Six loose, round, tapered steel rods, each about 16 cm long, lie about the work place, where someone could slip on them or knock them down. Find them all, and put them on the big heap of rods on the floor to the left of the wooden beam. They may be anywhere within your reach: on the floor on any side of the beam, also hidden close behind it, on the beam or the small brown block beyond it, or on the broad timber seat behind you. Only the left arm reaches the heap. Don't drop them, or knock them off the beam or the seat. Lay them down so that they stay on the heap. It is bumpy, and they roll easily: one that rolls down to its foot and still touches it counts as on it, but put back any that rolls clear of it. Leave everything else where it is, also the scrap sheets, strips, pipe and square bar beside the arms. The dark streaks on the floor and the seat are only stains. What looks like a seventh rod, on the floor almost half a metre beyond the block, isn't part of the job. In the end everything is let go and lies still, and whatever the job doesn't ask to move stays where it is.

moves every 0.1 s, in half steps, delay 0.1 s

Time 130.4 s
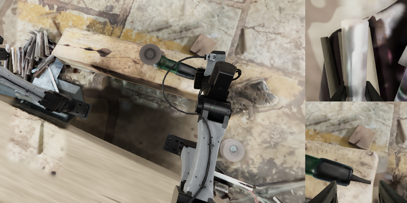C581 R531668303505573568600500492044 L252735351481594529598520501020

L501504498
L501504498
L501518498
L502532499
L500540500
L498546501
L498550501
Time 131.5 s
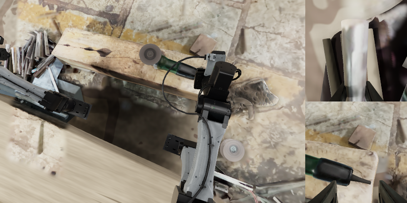C581 R531668303505573568600500492044 L251736351479593530598522501020

L508552493496500495510
L508552493496500495509
L514554492495500491500
L517556488495500489500
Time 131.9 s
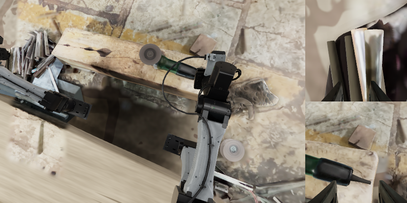C581 R531668303505573568600500492044 L250736352477592531597524501030

L519550488493500490500
L514532492496500493500
L506516494
L508498491
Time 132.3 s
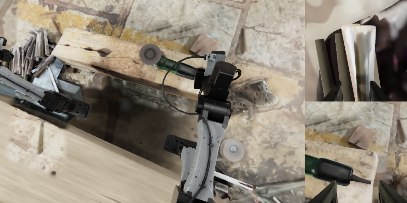C581 R531668303505573568600500492044 L251741351480593530598521501030

L510478491
L514454490
L515430487
L520406490499498498515
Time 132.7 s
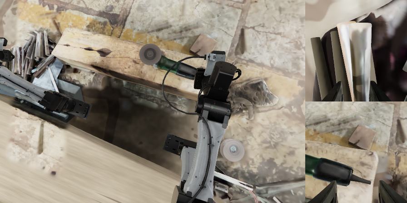C581 R531668303505573568600500492044 L253741351482594528598519501030

L521378494502498501515
L530366503507496504508
L540368507509494503500
L566378509510492499500
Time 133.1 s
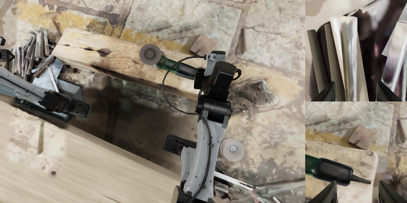C581 R531668303505573568600500492044 L257733348485595527599515502044

L586388516511492495500
L602388519513490494500
L601386522515488493500
L570400516514490498500
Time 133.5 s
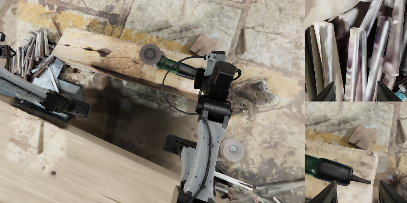C581 R531668303505573568600500492044 L271723349488595527599511505044

L538418514513490500500
L521438506511492501500
L518452499508494500500
L519450500508496500500
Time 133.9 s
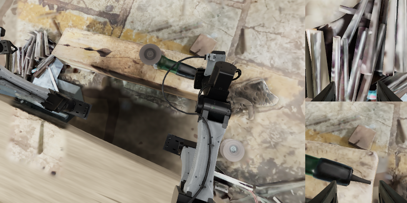C581 R531668303505573568600500492044 L279717351490595530599508509044

L514442504509498503500
L506440506510498505500
L504444505508498506500
L503448503508498506500
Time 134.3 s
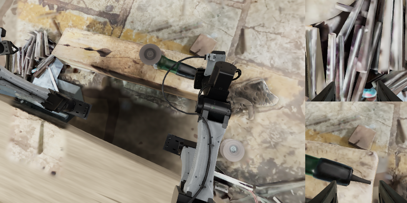C581 R531668303505573568600500492044 L280717350490595530599507510044

L503450503508500506500
L503450503508500506500
L500452506508500506500
L499464504506500505500
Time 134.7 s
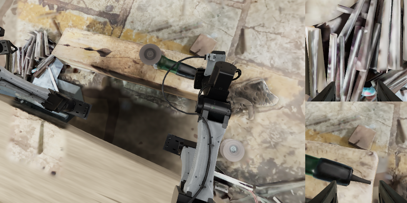C581 R531668303505573568600500492044 L280713351489594532599508511044

L501486502
hold
L502506499
L500506500
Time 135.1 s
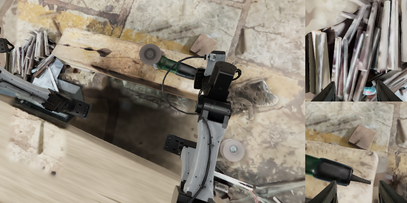C581 R531668303505573568600500492044 L280709351488593534599509511044

L500504500
L501504502
L500504500
L500504500
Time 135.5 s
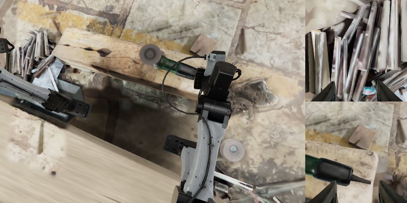C581 R531668303505573568600500492044 L280709351488593533599509511044

L500504500
L500504500
hold
L500504500
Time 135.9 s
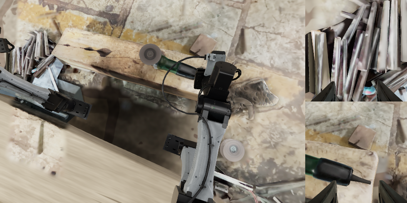C581 R531668303505573568600500492044 L280709351488593533599509511044

hold
L500504500
hold
hold
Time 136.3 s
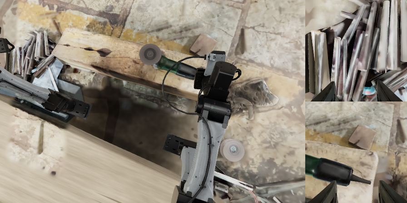C581 R531668303505573568600500492044 L280709351488593534599509511044

hold
hold
hold
hold
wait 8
done
